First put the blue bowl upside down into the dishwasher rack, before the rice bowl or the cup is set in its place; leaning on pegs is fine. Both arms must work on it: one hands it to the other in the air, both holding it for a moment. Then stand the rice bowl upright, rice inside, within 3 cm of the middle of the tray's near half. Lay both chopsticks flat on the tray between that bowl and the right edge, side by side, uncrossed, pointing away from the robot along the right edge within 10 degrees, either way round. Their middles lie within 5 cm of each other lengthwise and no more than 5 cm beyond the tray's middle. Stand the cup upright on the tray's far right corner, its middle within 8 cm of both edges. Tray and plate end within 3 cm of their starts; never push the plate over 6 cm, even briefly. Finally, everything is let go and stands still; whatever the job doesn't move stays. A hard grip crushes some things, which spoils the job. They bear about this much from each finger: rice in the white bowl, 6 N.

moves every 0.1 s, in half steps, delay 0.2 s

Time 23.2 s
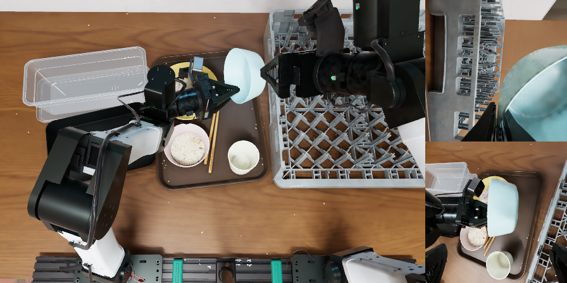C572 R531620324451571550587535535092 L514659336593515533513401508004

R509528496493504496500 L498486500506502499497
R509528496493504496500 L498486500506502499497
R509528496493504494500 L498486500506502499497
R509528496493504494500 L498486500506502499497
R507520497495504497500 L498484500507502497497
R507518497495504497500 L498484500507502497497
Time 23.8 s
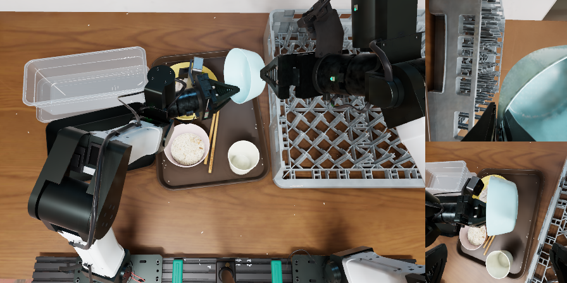C572 R531621324451572549587536535092 L514659336593515533513401509004

R507518497495502497500 L498486500506502499497
R507518497495502497500 L498486498506502499497
R507518497495502497500 L500486498506502499497
R507518497495502497500 L500486498506502499497
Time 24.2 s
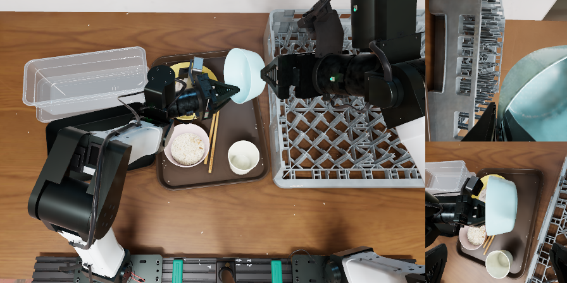C572 R531621324451572549587536534092 L514659336593515533513401509004

R507518497495502497500 L498484500507502497497
R507518497495502497500 L498486500506502499497
R507518497 L498486498506502499497
R507514497 L500486498507502497497
R504508499 L498486498506502499497
R504506499 L498486500506502499497
R504504499 L498486500506502499497
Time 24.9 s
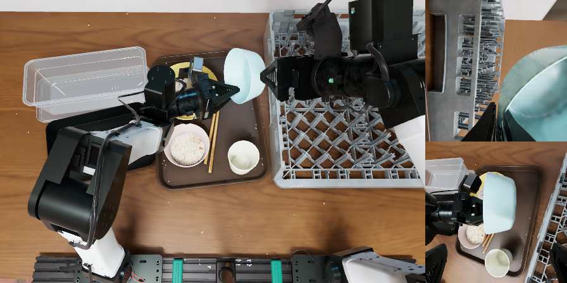C572 R531623323452573548587536533092 L514659336593515533513401509004

R494528511 L498486498506502499497
R481552523 L500486498506502499497
R471566531498504500500 L500486498506502499497
R468566528 L498486498506502499497
R478548520 L498486500506502499497
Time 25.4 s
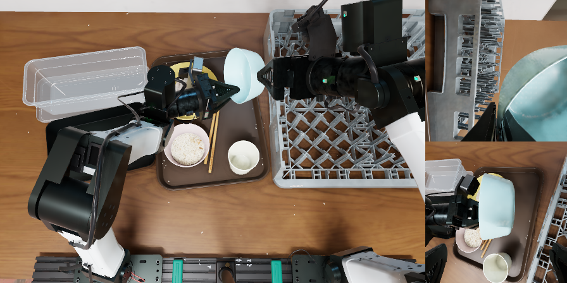C572 R529627326452573549587535534092 L514659336593515533513401509004

R482538517 L498486500506502499497
R484528517 L498486498506502499497
R482528517 L498486498506502499497
R485526513 L500486498506502499497
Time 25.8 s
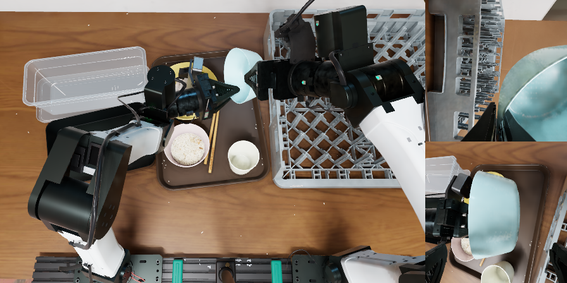C572 R525635330452573548587536532092 L514659336593515533513401509004

R487522512 L498486498506502499497
R493514507 L498486500506502499497
R493512507 L498486500506502499497
R491512506 L500486498506502499497
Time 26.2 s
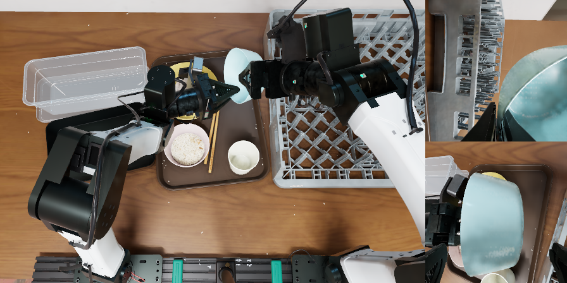C572 R523639332452574548588536532092 L514659336593515533513401509004

R488516508 L500486498506502499497
R488518508 L498486498506502499497
R491516506 L498486500506502499497
R493510503 L498486500506502499497
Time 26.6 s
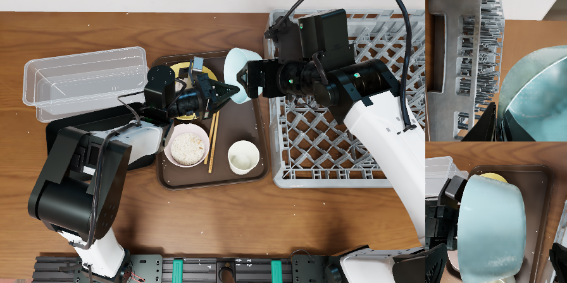C572 R522640333452573548588536532092 L514659336593515533513401509004

R496504501 L498486498506502499497
R498504502 L500486498506502499497
R498502502 L500486498506502499497
R498502502 L498486500506502499497
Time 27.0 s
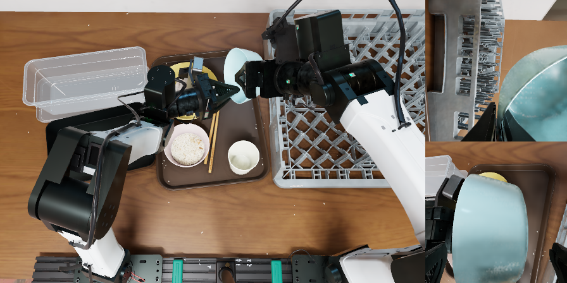C572 R521642334452574548588536532092 L514659336593515533513401509004

R498502502 L498486500506502499497
R498502502 L498486500506502499497
R498502502 L498486498506502499497
R498502502 L500486498506502499497
R498504502 L500486498506502499497
L500486498506502499497
L498486498506502499497
L498486498506502499497
L500486498506502499497
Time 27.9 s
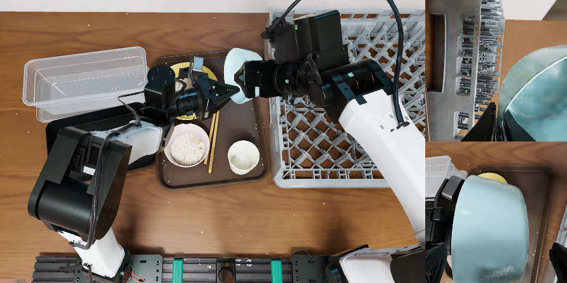C572 R521642334453574548588536532092 L514659336593515533513401509004

L500486498506502499497
L500486498506502499497
L500488500506502499497
L500486500506502499497
L500486500506502499497
L500486500506502499497
L500486500506502499497
L500486500506502499497
L500488500
L498488502
L498488502
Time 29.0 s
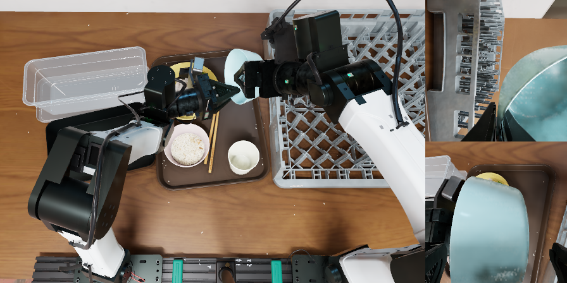C572 R521642334453574548588536532092 L514659335594515532513401508004

L498488502
L497488504
L497488504
R500500500500500502460 L499488504
R500500498500500502460 L497488504
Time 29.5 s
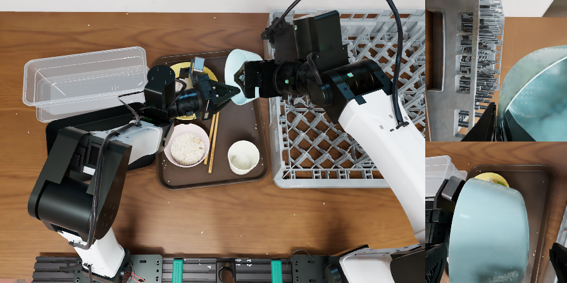C572 R521642334453574548588536532092 L514659335594515531513401507004

R500500498498500500460 L497488504
R502498498498500500460 L497488504
R504498501500500500460 L497488504
R504498501500500500460 L497488504
